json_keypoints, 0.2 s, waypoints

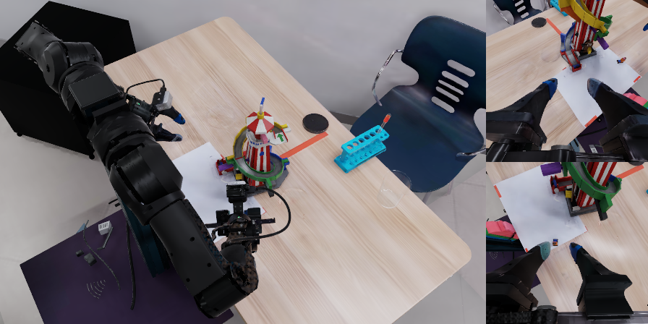R 195 -135 109, 33 58 -74, 87 -49 1, 33. L 202 147 147, 66 -51 -55, -61 -79 0, 51. Camera -98 -572 1094, 33 47 -82, 83 -56 1
{"right": {"points": [155.3, -204.5, 198.4, 171.4, -121.9, 108.8, 218.1, -147.9, 109.2]}, "left": {"points": [123.1, 208.2, 213.5, 180.5, 118.9, 147.3, 223.9, 175.0, 147.2]}}

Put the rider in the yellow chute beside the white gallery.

{"right": {"points": [144.6, -200.6, 192.1, 156.0, -125.9, 95.1, 203.2, -152.2, 95.4]}, "left": {"points": [123.0, 208.3, 213.4, 179.9, 118.5, 147.1, 224.2, 175.7, 147.1]}}
